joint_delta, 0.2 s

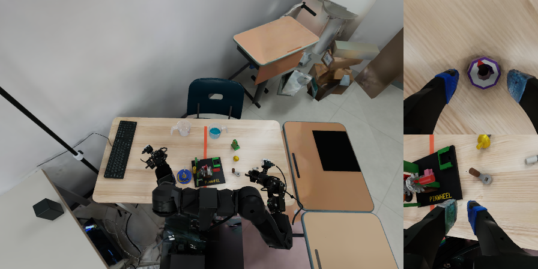R joints -40 38 33 120 73 2 -58, 215 -237 210, 57 33 -75, 0 -91 -41, 10. L joints -36 -9 -26 28 -3 23 37, 348 321 15, 25 30 -92, 75 -66 -1, 52. Camera -172 31 1268, 50 0 -87, 3 -100 2

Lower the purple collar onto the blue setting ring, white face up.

R500500500500500500500499 L500500498500500499500496
